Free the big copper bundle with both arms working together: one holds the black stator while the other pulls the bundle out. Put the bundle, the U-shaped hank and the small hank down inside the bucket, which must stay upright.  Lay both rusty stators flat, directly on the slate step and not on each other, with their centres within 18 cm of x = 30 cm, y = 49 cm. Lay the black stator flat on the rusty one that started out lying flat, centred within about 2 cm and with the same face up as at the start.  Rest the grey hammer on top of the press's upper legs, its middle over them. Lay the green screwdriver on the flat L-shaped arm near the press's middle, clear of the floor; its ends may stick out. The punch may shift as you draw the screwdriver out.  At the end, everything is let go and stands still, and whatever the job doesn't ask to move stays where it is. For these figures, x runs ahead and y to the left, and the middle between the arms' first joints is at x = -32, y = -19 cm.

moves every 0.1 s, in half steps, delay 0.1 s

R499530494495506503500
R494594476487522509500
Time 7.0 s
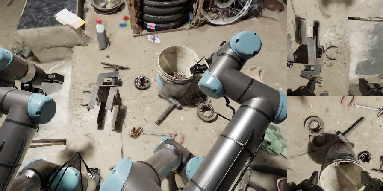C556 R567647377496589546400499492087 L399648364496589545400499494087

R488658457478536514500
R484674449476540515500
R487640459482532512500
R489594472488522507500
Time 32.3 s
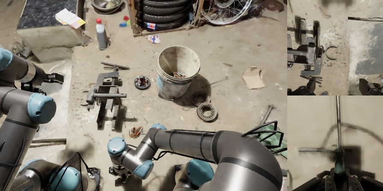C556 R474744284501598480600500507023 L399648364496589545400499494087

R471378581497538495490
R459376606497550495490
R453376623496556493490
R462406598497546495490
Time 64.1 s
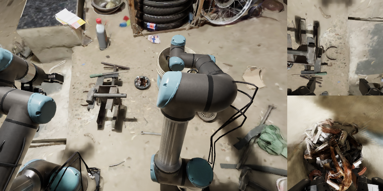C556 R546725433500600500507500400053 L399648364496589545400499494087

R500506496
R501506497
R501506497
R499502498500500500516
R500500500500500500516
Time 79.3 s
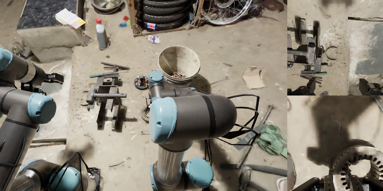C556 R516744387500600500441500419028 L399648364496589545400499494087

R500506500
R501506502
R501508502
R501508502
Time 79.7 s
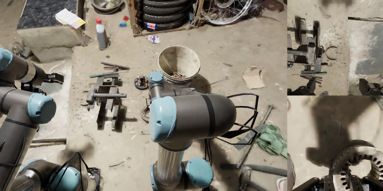C556 R516745387500600500441500419028 L399648364496589545400499494087

R501508502
R501508502
R500508500
R500500500
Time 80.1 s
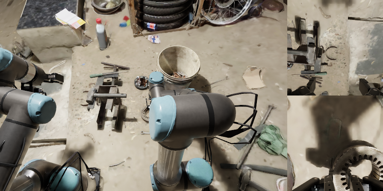C556 R516746387500600500441500419028 L399648364496589545400499494087

R500500500
hold
hold
R500498500500500500522
R500498500500500500522
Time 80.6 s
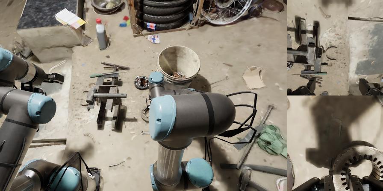C556 R516746387500600500441500419028 L399648364496589545400499494087

R500498500500500500522
R500498500500500500522
R500474500500500500515
R500452500
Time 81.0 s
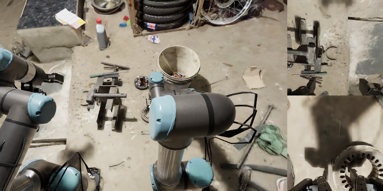C556 R516746387500600500441500419049 L399648364496589545400499494087

R504416491
R508388482
R521384450
R533388421
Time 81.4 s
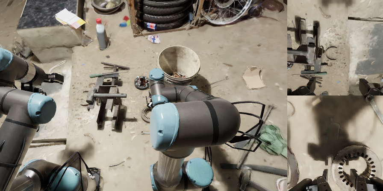C556 R517737386500600500441500419050 L399648364496589545400499494087

R537406412500498500505
R537424408500498500505
R527450431500498500505
R518470454500500500505
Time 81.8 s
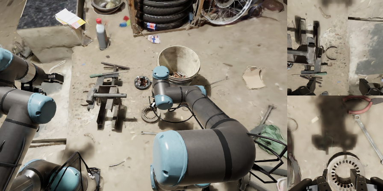C556 R521725376500600500441500419052 L399648364496589545400499494087

R509486475
R504494486
R503498494
hold
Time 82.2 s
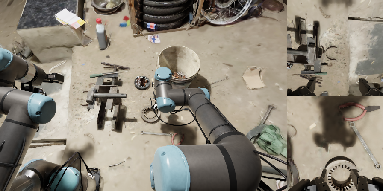C556 R522722372500600500441500419055 L399648364496589545400499494087

hold
R522498502
R572490507
R639480509
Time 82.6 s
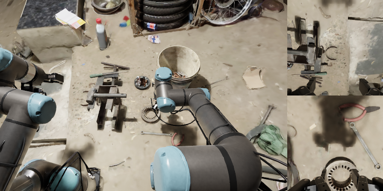C556 R523722372500600500441500419055 L399648364496589545400499494087

R703470502
R741464488
R741464470
R699472465
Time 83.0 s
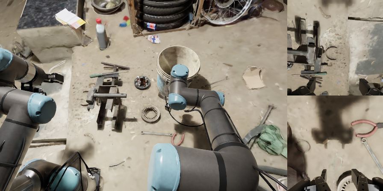C556 R544718373500600500441500419055 L399648364496589545400499494087

R636482470
R581490477
R541496487
R520498494
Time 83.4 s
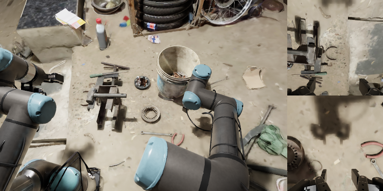C556 R563715370500600500441500419055 L399648364496589545400499494087

R508500498
hold
hold
R510506510
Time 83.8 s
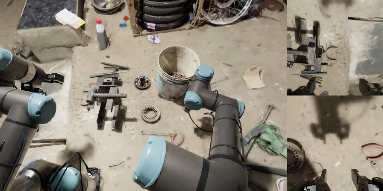C556 R565715369500600500441500419055 L399648364496589545400499494087

R534522543
R571548585
R606578625
R628608645
R633622642
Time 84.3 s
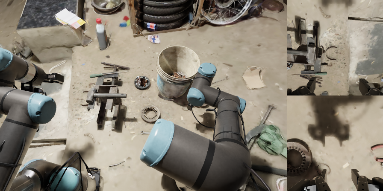C556 R572720377500600500441500419055 L399648364496589545400499494087

R612612615
R578582578
R548552547
R525528525
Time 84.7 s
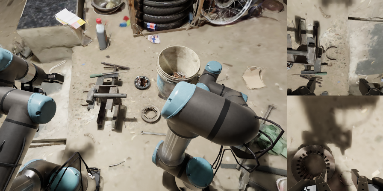C556 R586733392500600500441500419055 L399648364496589545400499494087

R514514513
R506506506
R504502503
hold
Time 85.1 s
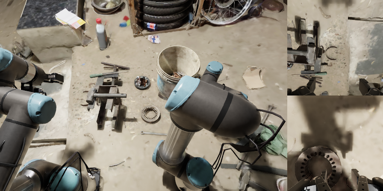C556 R588735394500600500441500419055 L399648364496589545400499494087

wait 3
L517496511497502499500
L568486538490506494500
L645474572477512492500
L738468601464516488500
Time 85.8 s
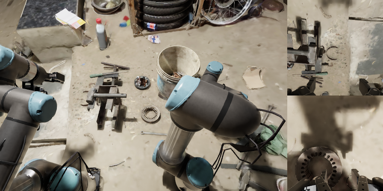C556 R588735394500600500441500419055 L402647366497590543400500494087

L713472588467514490500
L782478589460516492500
L717486561470512496500
L784494552461514498500
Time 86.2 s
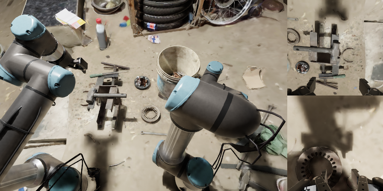C556 R588735394500600500441500419055 L428644377504595530400504501087

L720498534470510500500
L782508518463512504500
L717510506472510504500
L759520488468510508500
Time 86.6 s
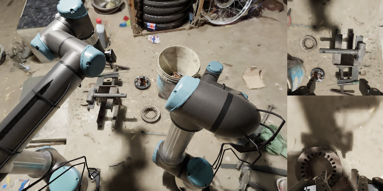C556 R588735394500600500441500419055 L458643383505599516400504505087

L760526472470510512500
L707522471476508511500
L670522470482506509500
L608514476489504506500
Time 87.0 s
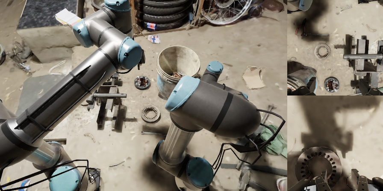C556 R588735394500600500441500419055 L487646381502600504400502509087

L565510486493502504500
L534506491
L518502495
L508502498
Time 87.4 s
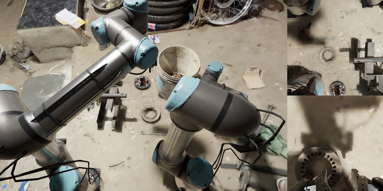C556 R588735394500600500441500419055 L497647379500600500400500510087

L504500500
hold
L505508502
L514534509
L524574519
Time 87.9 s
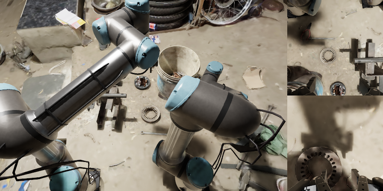C556 R588735394500600500441500419055 L498647379500600500400500510087

L535624527
L543672534
L543716534
L538750528
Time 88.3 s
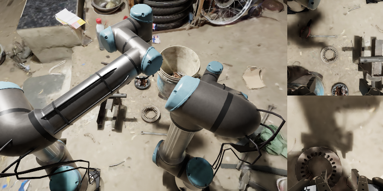C556 R588735394500600500441500419055 L501660382500600500400500510087

L526700518
L514714509
L502724499
L487744489
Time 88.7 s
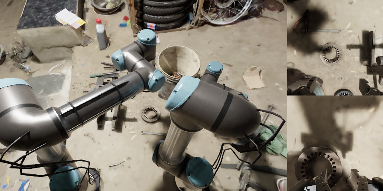C556 R588735394500600500441500419055 L505687385500600500400500510087

L474750477
L462736468
L457710462
L457670462
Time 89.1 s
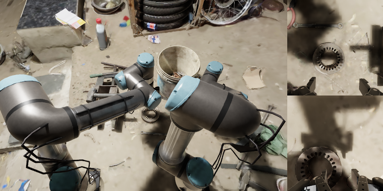C556 R588735394500600500441500419055 L503716383500600500400500510087

L465624469
L474580477
L485546485
L492524493
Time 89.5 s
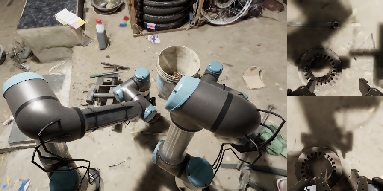C556 R588735394500600500441500419055 L498732379500600500400500510087

L495512496
L499506498
L499504498
hold
